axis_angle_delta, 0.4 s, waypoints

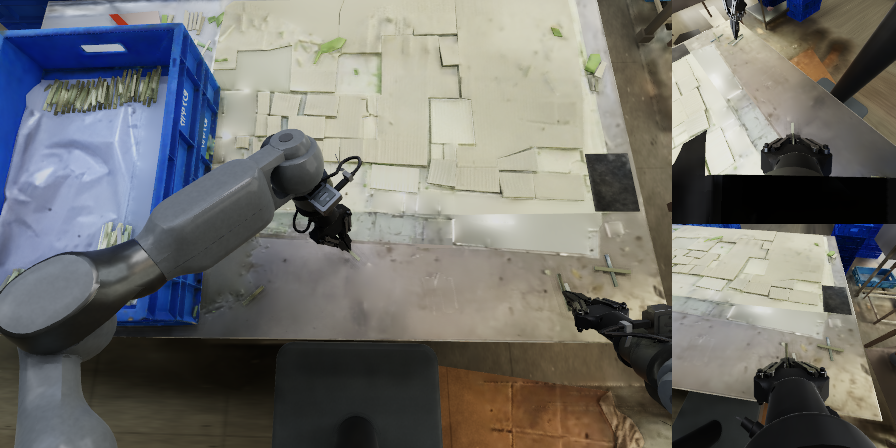R 395 -422 33, 50 8 -86, 16 -99 0, 5. L 484 20 35, -29 -32 -90, -74 67 0, 6. Camera 300 2 848, 28 5 -96, 2 -100 -5

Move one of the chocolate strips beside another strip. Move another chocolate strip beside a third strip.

right position: -2.3 -1.5 -0.3; rotation: -0.05 0.08 1.00 4.9; gripper: 0.1
left position: 1.9 3.3 -0.4; rotation: 0.15 0.18 0.97 1.4; gripper: 0.3
